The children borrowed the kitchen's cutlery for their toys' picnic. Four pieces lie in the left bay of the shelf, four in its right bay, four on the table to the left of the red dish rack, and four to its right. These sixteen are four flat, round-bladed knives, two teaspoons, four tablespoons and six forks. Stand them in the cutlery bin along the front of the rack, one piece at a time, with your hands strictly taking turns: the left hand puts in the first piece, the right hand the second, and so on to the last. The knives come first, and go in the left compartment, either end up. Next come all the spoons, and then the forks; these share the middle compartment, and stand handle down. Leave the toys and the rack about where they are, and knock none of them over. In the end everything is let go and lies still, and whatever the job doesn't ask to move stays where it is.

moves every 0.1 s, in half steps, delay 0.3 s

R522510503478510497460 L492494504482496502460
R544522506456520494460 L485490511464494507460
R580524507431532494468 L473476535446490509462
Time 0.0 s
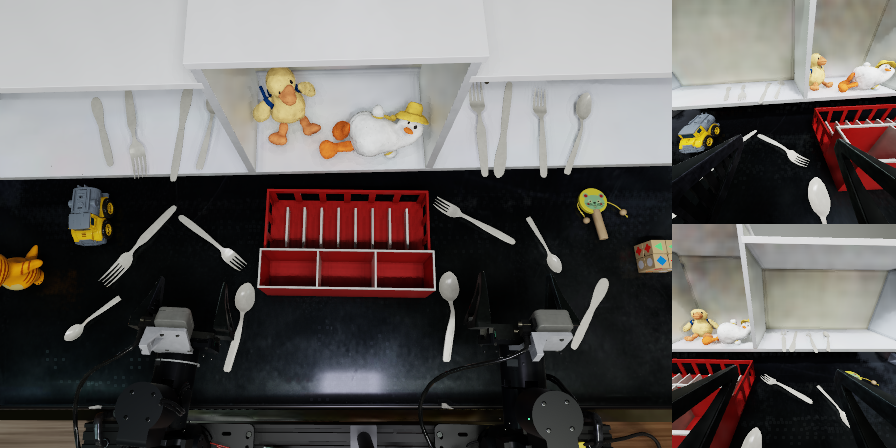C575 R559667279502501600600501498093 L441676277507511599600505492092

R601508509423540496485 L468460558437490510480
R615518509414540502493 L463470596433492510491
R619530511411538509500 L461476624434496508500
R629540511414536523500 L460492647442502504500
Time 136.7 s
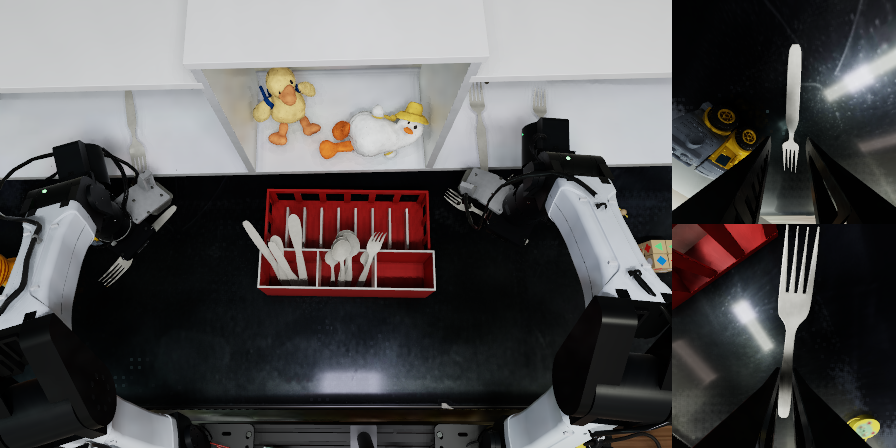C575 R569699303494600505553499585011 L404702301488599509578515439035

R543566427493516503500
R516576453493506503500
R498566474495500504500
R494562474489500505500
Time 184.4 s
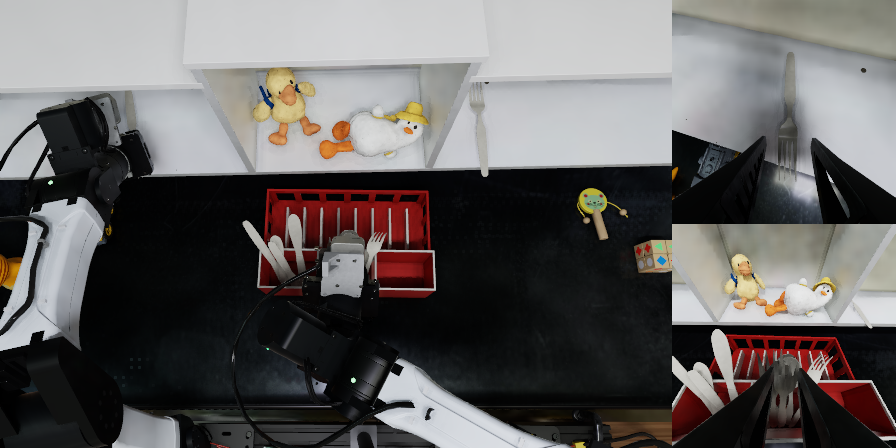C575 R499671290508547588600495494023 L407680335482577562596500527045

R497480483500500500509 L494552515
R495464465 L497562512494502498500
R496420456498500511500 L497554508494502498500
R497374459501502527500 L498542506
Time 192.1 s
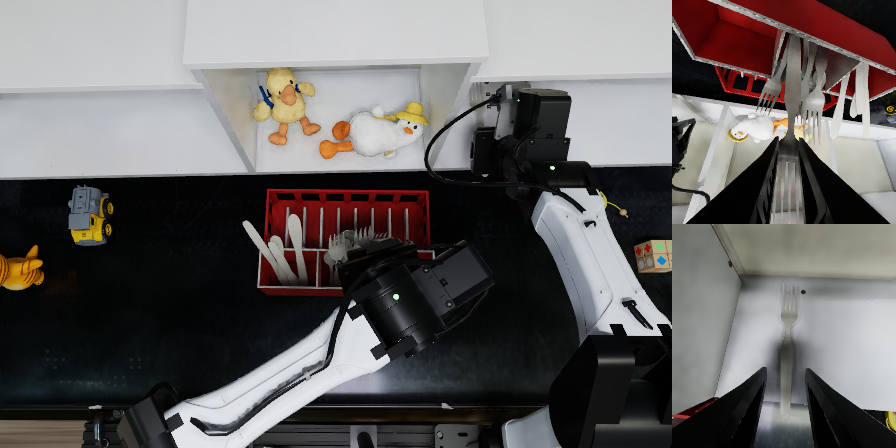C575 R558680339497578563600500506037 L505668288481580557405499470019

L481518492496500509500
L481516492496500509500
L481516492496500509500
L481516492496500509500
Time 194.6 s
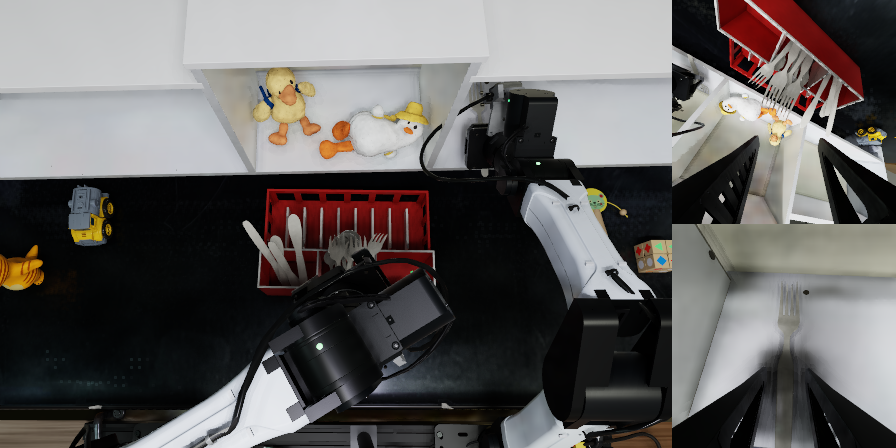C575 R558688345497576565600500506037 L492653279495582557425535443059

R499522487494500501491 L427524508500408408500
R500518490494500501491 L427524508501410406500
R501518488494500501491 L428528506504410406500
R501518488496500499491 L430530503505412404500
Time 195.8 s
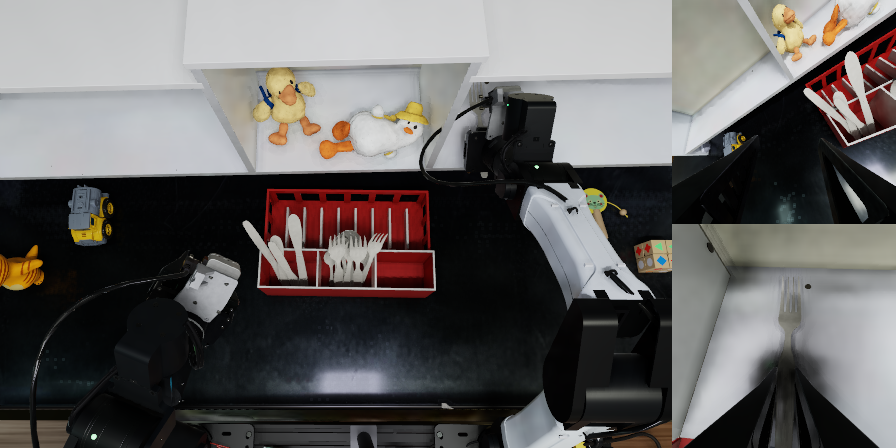C575 R558689342496578562600501505016 L446663281502553585590535475059

R501432506513500499500 L486512503509480458500
R501432513514500500500 L502512504502494472500
R501434516517500500500 L508506506500500483500
R500434517517500500500 L507504507500502490500
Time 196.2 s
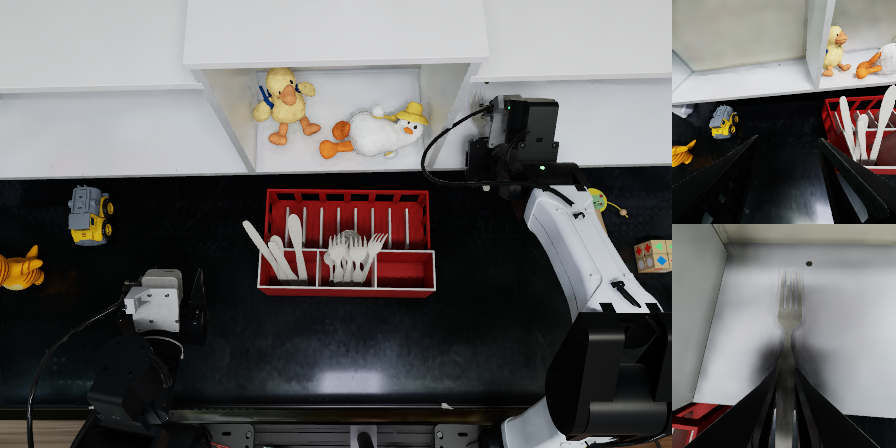C575 R558689337496582557600501505016 L438665279496542591600507501059

R500434517517500500500 L507504507500502493500
R500434517517500500500 L507504507499502494500
R501438516517500500500 L507506505496502495500
R501452516513500499500 L504506505
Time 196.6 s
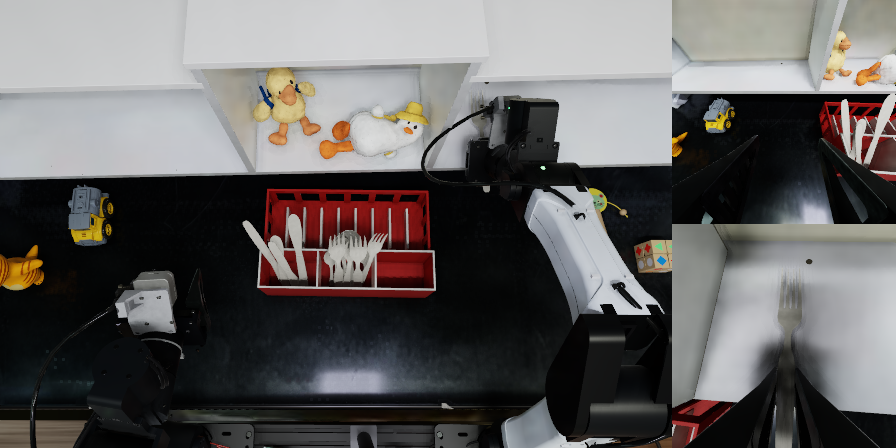C575 R558688337496582557600501505016 L438665279497541591600503502059

R501470513507500500500
R500486510
hold
L500496500
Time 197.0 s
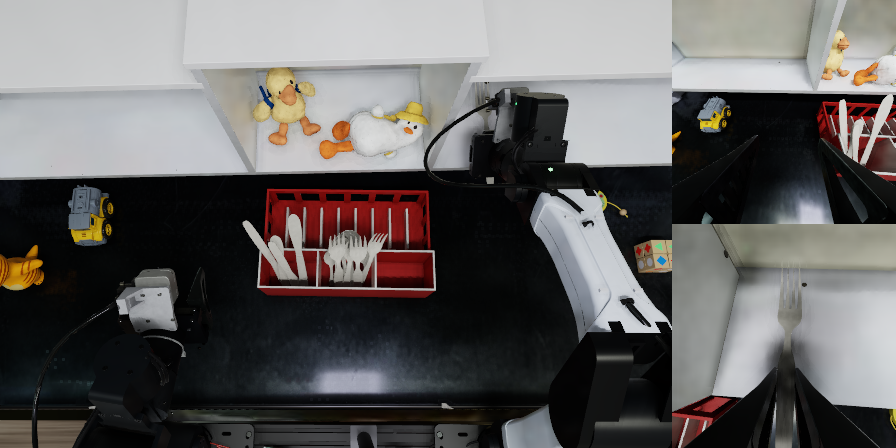C575 R558681339496578562600501505016 L439666280498543590600500502059

L500496500
R500504500 L500496500
L500496500
R502504501 L498496499
R500504500 L498496499
R500504500 L500496500
R500506500 L500496500
R500506500 L500496500
R500506500 L499496502
R500504500 L499496502
R500506500 L500496500
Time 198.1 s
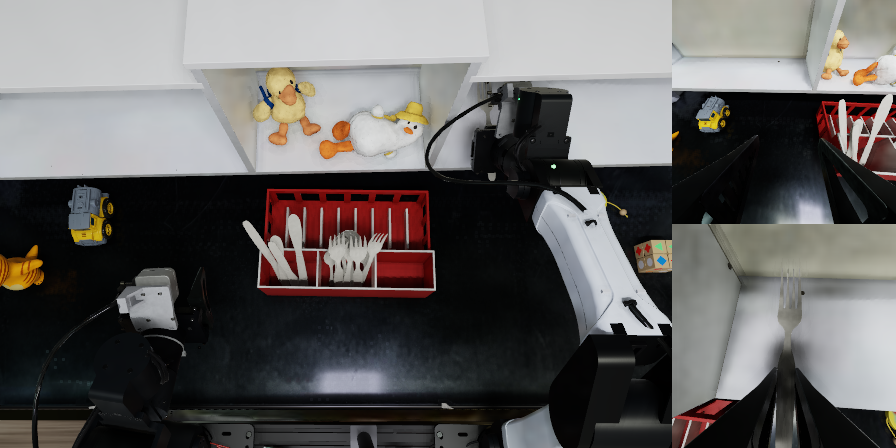C575 R558680339497578563600501505016 L439666280499543590600500501059

R500504500
R500504500 L500496500
R510498478500524500500 L500496500
R522494454499548502500
R538488417503582502500
R546478386508606503500
R553486362515622503500
R566498351523632501500
R564538343519624501500
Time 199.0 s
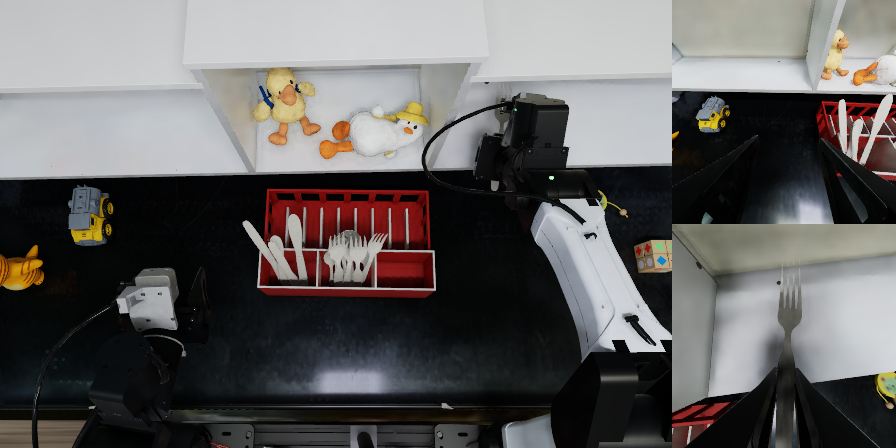C575 R563679330515579559597501474016 L439666280499543590600500501059

R555566342514614500500
R543588345508598498500
R533596353504584498500
R524592373505568496500
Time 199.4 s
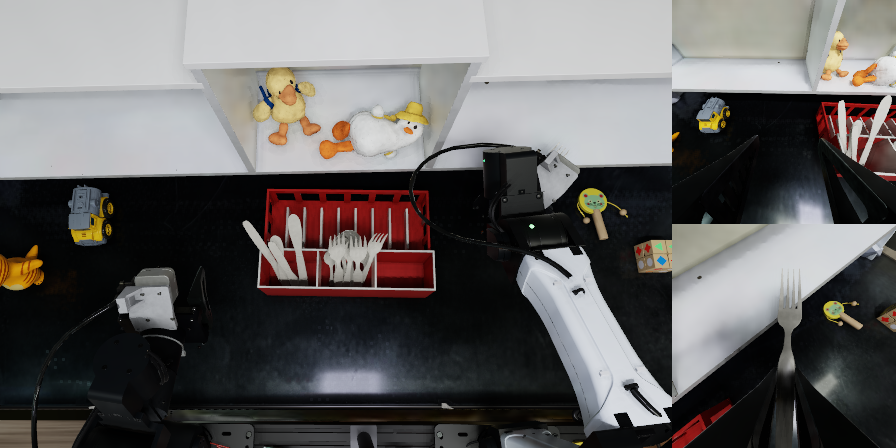C575 R571684306546578542566502425016 L439666280499542591600500501059

R517590390502556497500
R511584427502536494500
R509580455500520493500
R506562473500510493500
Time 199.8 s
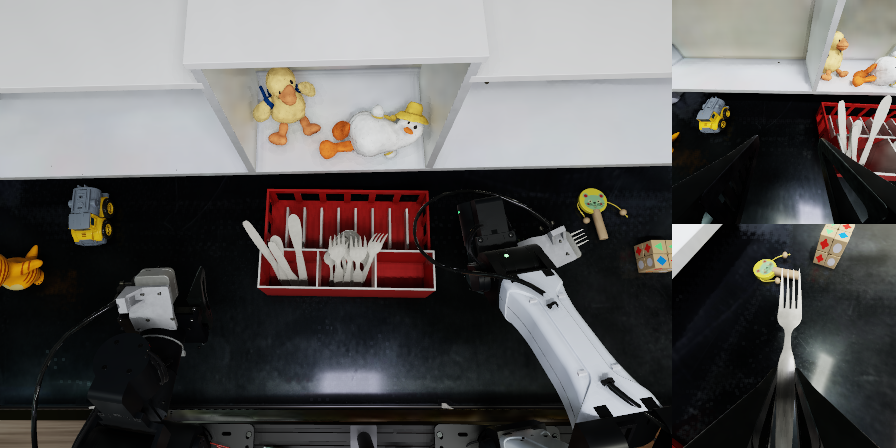C575 R574699286557580521534501406016 L439666280499542591600500501059

R506546473496504492500
R506528473494500491500
R507518476494498491500
R507514476494498491524
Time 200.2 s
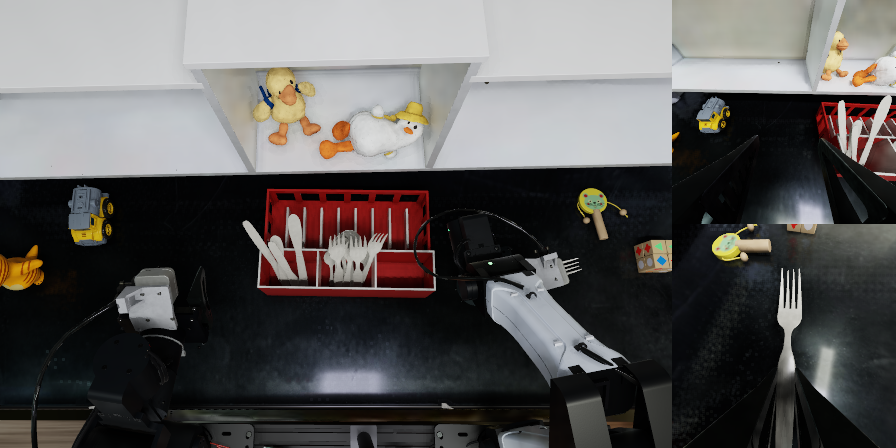C575 R575709283558580517525503403016 L439666280499542591600500501059

R507512476494498491524
R506512473494498491513
R505514475494498491500
R504510481495498494500
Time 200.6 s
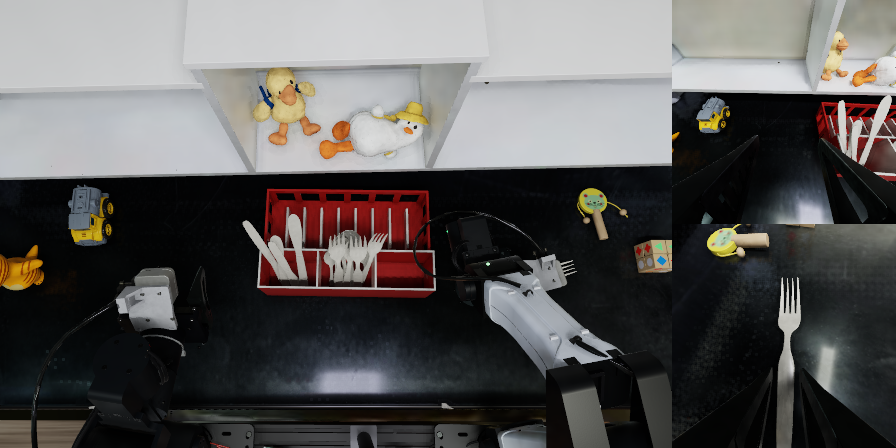C575 R575709284558579517524504403038 L439666280499542591600500501059

R504504491
R502474494
R499448497
R508424506494504515507
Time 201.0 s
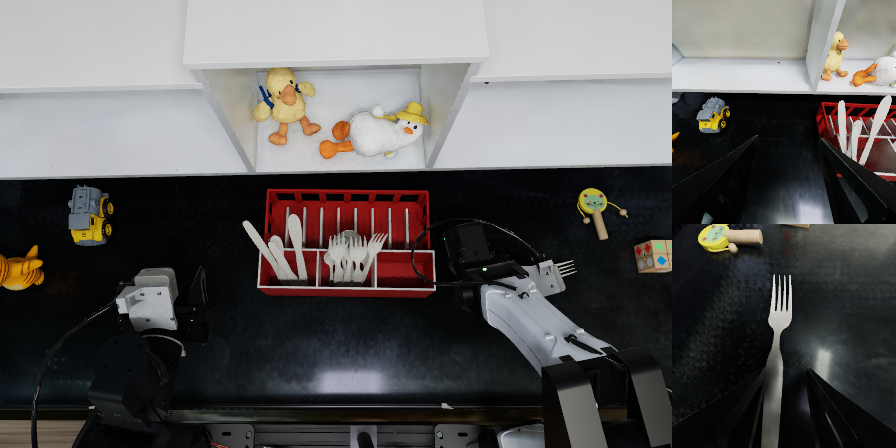C575 R575711280560578516525500403039 L439666280499542591600500501059

R514408529493508532507
R528432544486508566500
R538468540479506595500
R532496531486496609500
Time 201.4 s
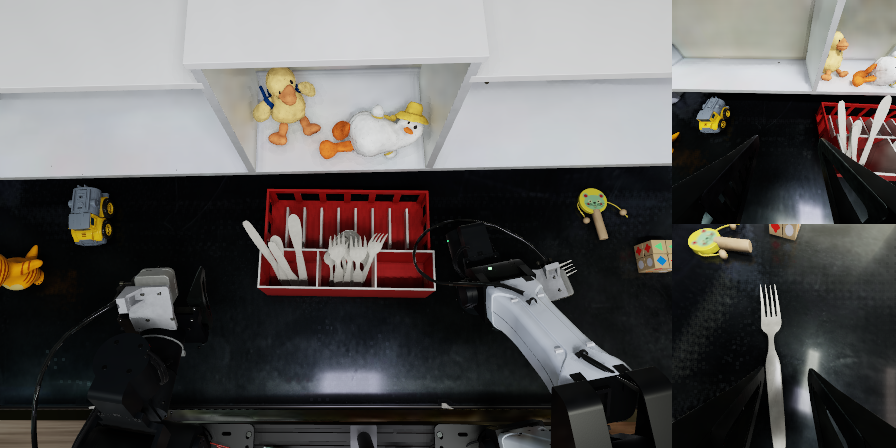C575 R578703277559580507522492403045 L439666280499542591600500501059

R515514532495486613500
R496520527506482601500
R491518530516484586500
R484504530518486558500
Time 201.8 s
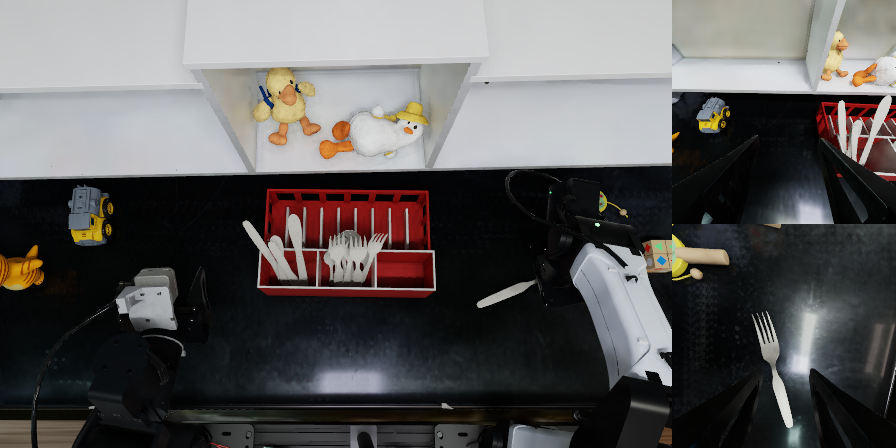C575 R589700279519598490513488402045 L439666280499542591600500501059

R481492531518488534500
R484482530516490519500
R492482526514494512500
R496482524512496511500
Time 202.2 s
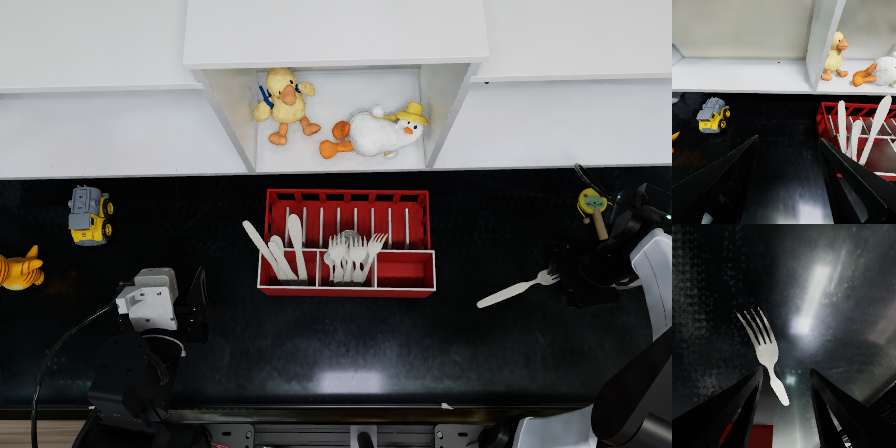C575 R589705280488599491520494402045 L439666280499542591600500501059

R497484522510496510500
R499488516508498506500
R500494507504500505500
hold
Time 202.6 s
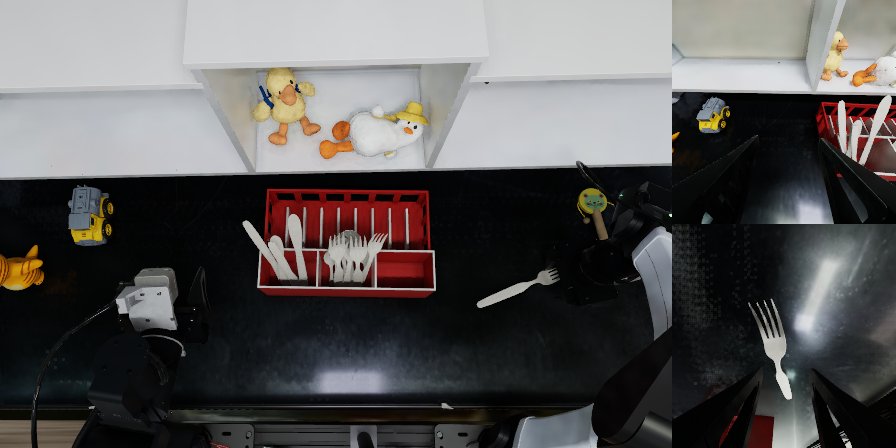C575 R588703283484599495522499403045 L439666280499542591600500501059

hold
hold
hold
hold
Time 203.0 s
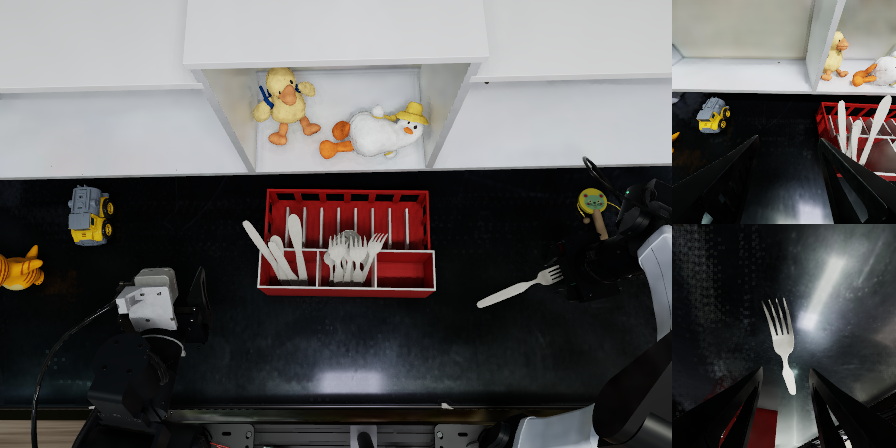C575 R588702284482598497522501403045 L439666280499542591600500501059

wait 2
R512500508502482489500
R521500515506464480500
R518506512505466482500
R514512507503476485500
R503526499500486490500
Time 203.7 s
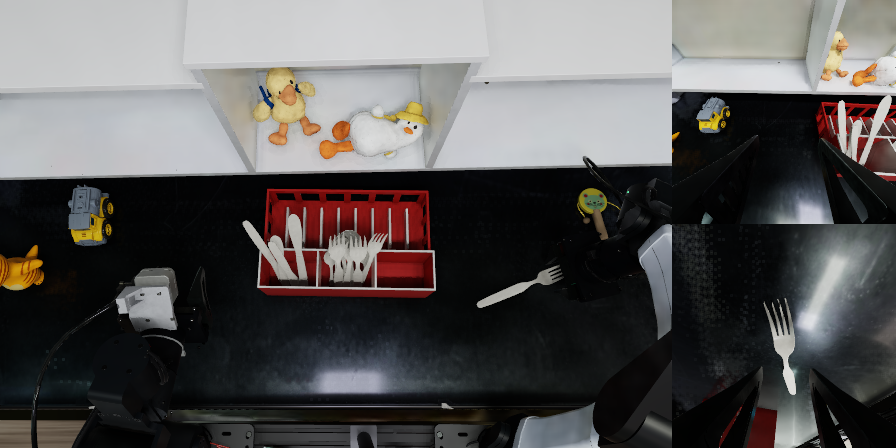C575 R589702284483599497527501404045 L439666280499542591600500501059

R497540493497492493500
R490552483495494497500
R484558477491494499500
R486552478493494500500
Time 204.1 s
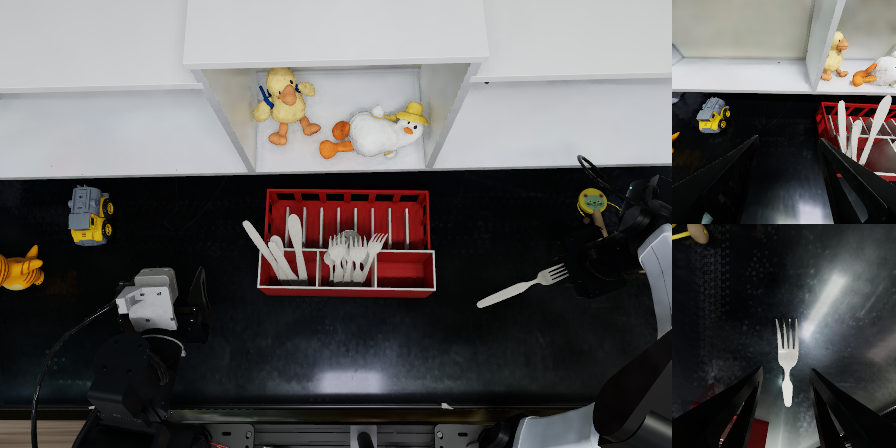C575 R592704287490599501535504406045 L439666280499542591600500501059

R486544481493494500500
R486532481494496498500
R487526484494496498500
R487518484494496498500
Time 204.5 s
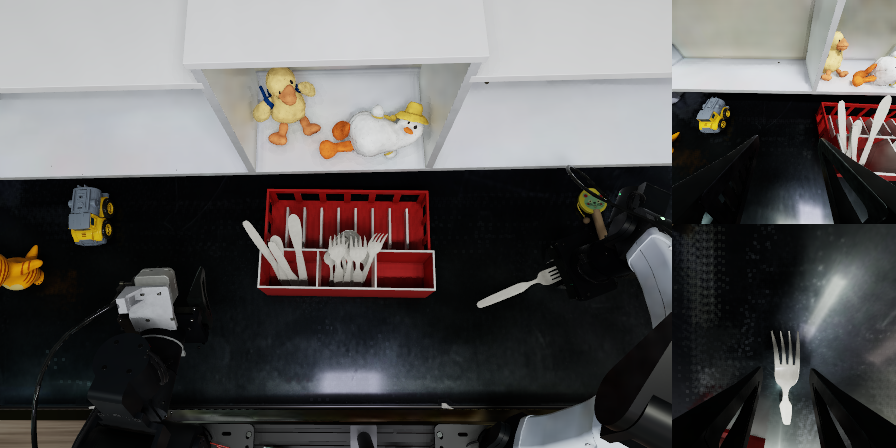C575 R592711286489599500535503406045 L439666280499542591600500501059

R489516485494496498500
R489516485494496498495
R489514485494496498495
R489514485494496498491
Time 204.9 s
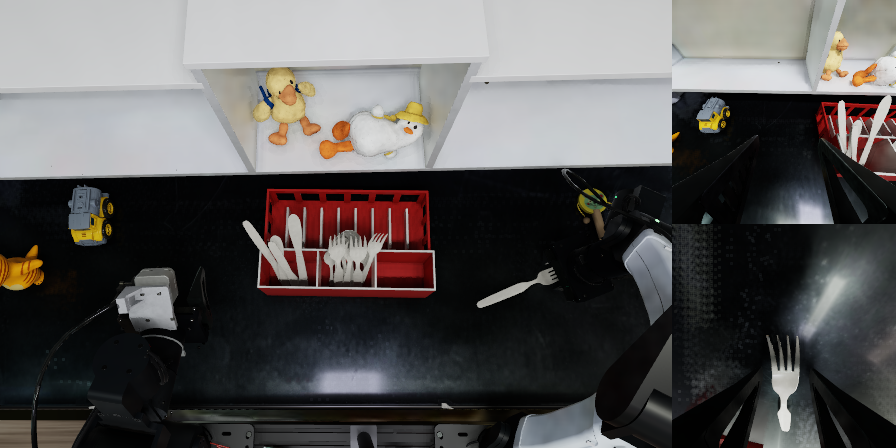C575 R592712286489599500535503406045 L439666280499542591600500501059

R487514487496496499491
R486514488496498502491
R486512488496498502491
R485512490498498503491
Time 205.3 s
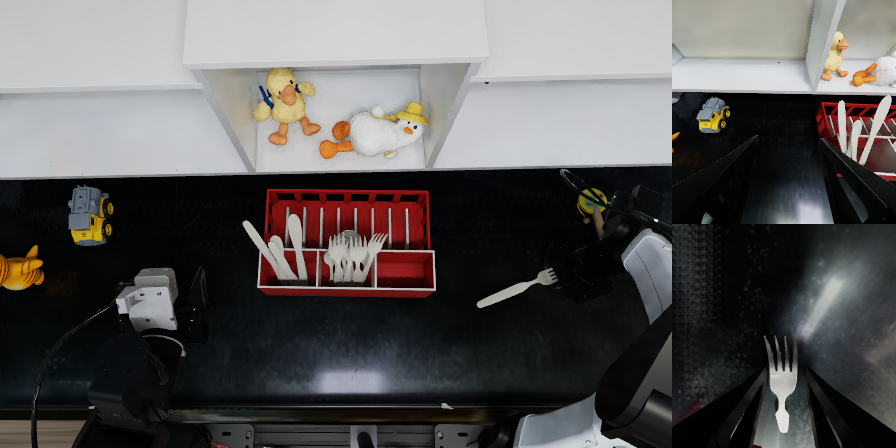C575 R592712285491600498536501407034 L439666280499542591600500501059

R484512491498498503491
R485496497498498503491
R487482501499498504495
R489462505501498503495
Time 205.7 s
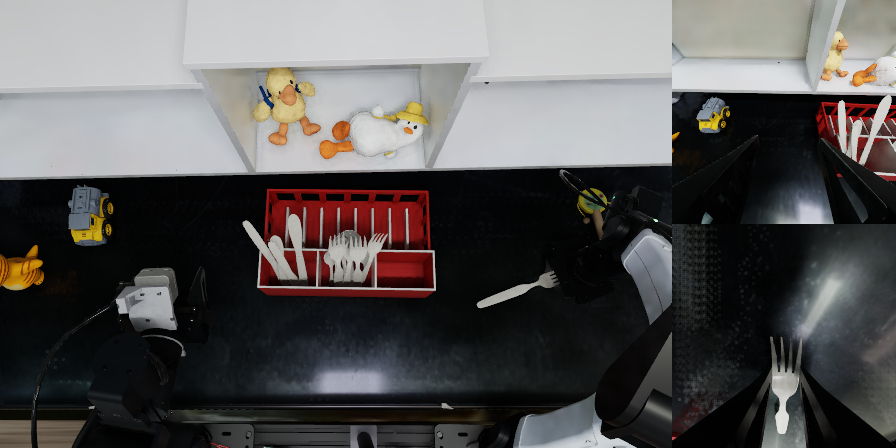C575 R593712284492600497536500407026 L439666280499542591600500501059

R495444514504498501495
R500440522508498498506
R500440522511498498500
R499452519512498496500
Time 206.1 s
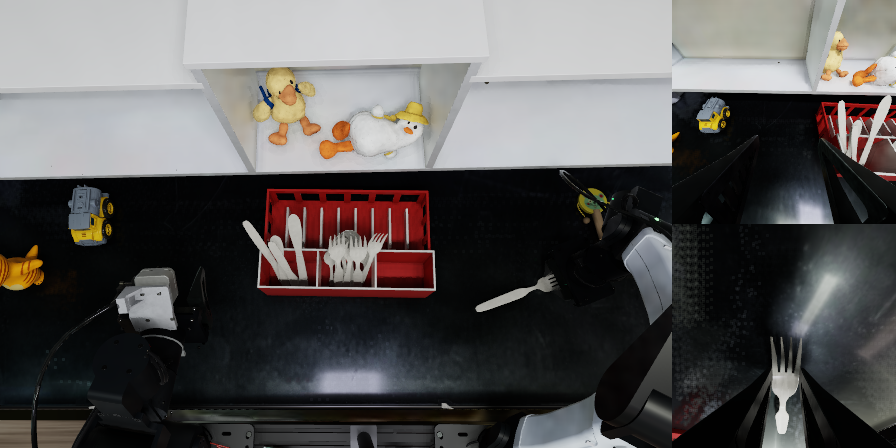C575 R591710282489599492536497407026 L439666280499542591600500501059

R499462519512498496500
R499470516509498497500
R499474516509498497500
R499474516509498497500
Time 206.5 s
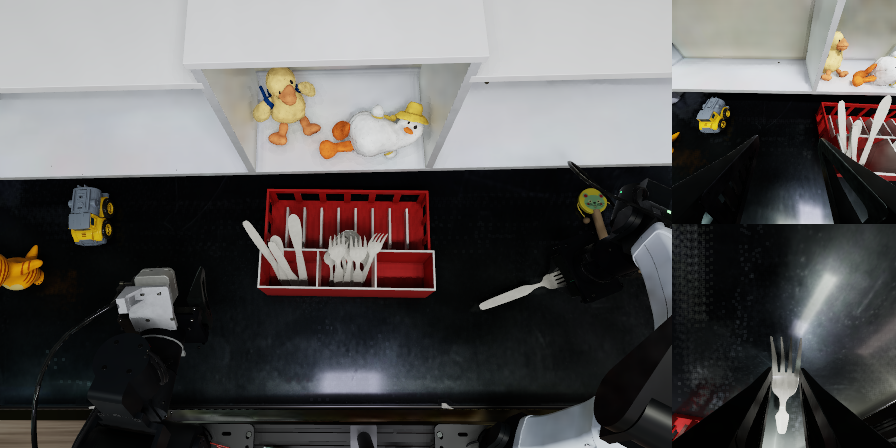C575 R592706283489599493536497407026 L439666280499542591600500501059

R499474516509498497500
R500478514509498497500
R499486509506498499500
R498494503
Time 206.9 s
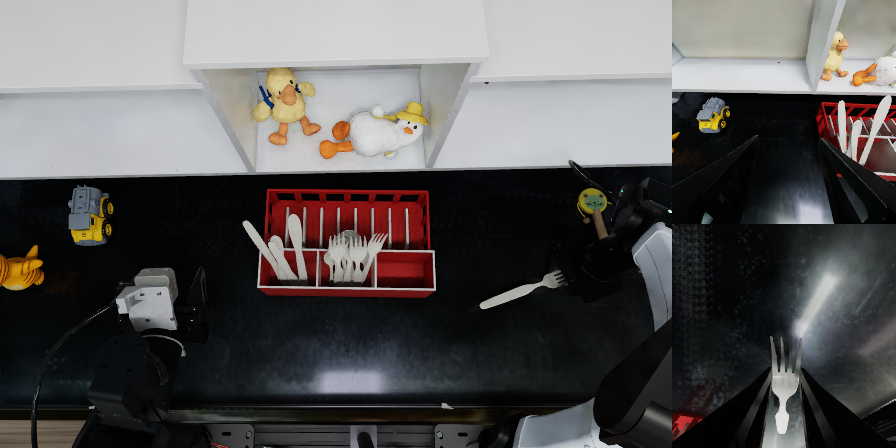C575 R592704284490599494536498407026 L439666280499542591600500501059

hold
hold
hold
hold
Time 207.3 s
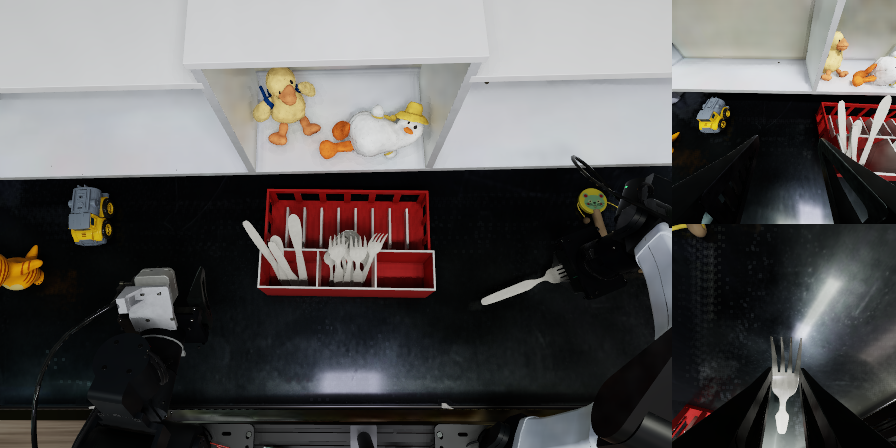C575 R591702285491600497537501407026 L439666280499542591600500501060

R473482508502480489500
R447462517505462479500
R413432525511438466500
R402416523513426456500
R397410516520420450500
R401406514525422449500
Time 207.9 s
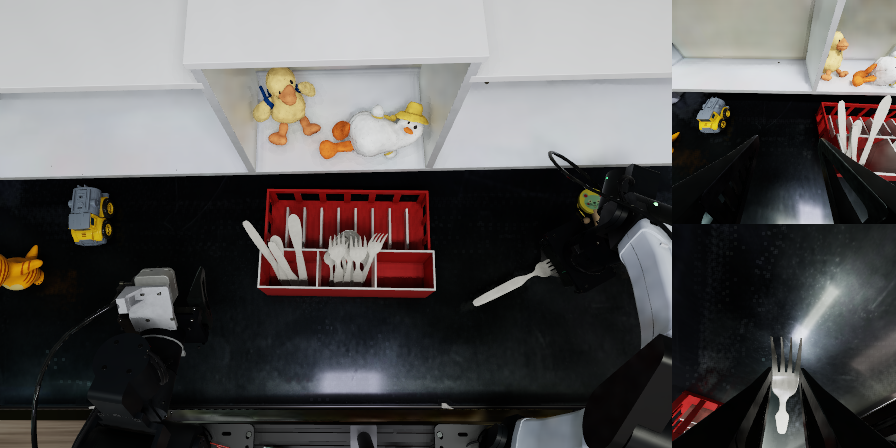C575 R581696289498600501554502416026 L439666280499542591600500501060

R406402510534428451500
R407398512540432452500
R408392510548438458500
R407388512552444463500
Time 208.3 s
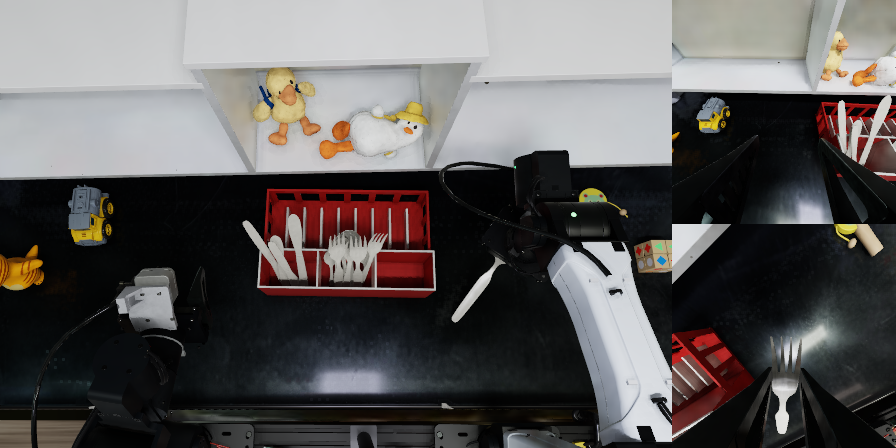C575 R558679292514597520587498451026 L439666280499542591600500501060

R406382506558450469500
R406380503560456476500
R407378494562462484500
R407378490563468490500
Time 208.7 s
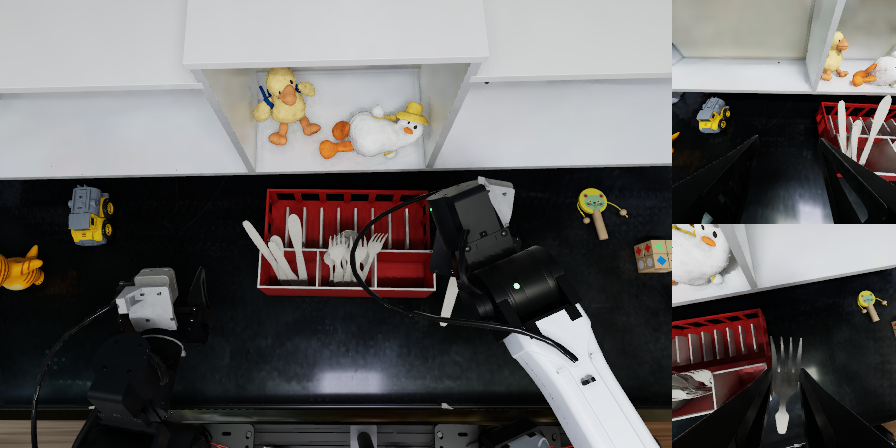C575 R537661292513584552599493487026 L439666280499542591600500501060

R402384484563476497500
R398390479564480503500
R407456497555500501500
R421524516544518499500
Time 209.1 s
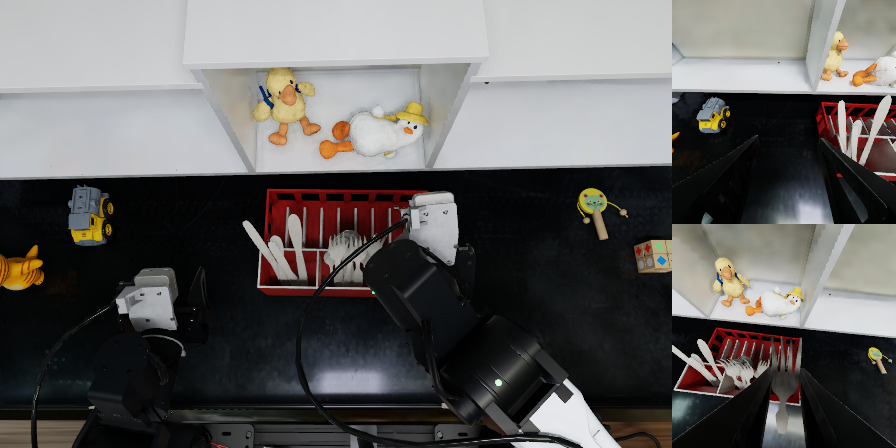C575 R516642288495561579599493512026 L439666280499542591600500501060

R456598528520532492500
R481638531503534488500
R502620521501528496500
R510596510503522499500
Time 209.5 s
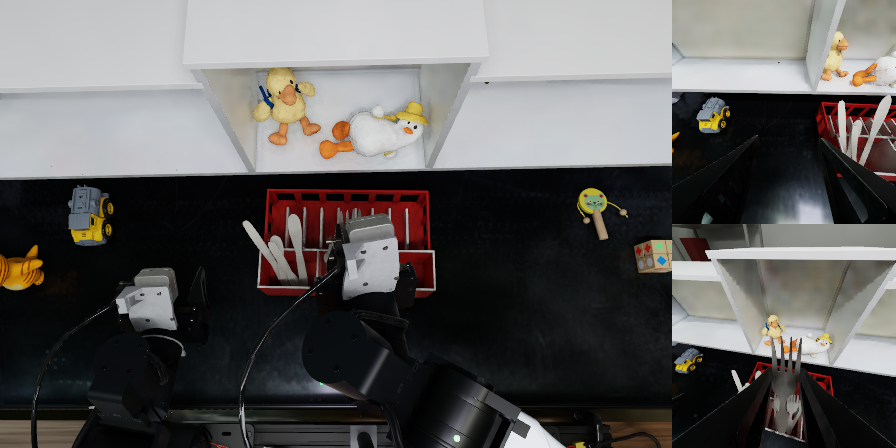C575 R497636288487537592599498515026 L439666280499542591600500501060

R513592502501516498500
R511596498501512496500
R511602498499510494500
R509602497498510492500
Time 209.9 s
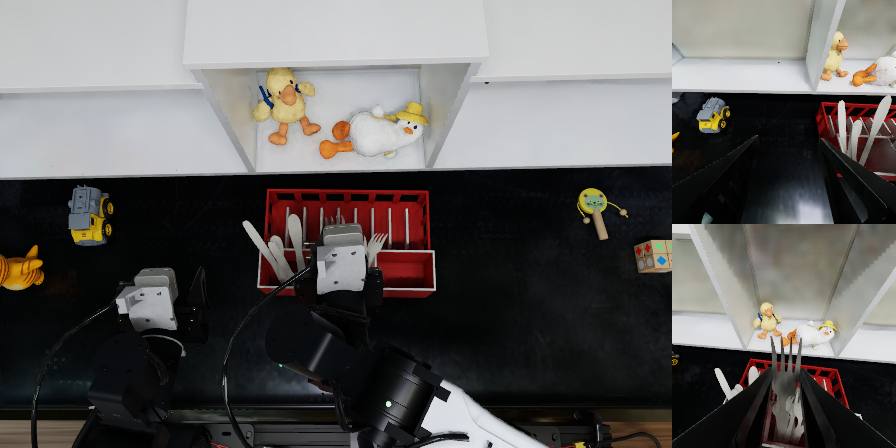C575 R495650290494536593600499507026 L439666280499542591600500501060

R512598496498510492500
R513596495498508492500
R517572497498508492500
R520552499498510492500
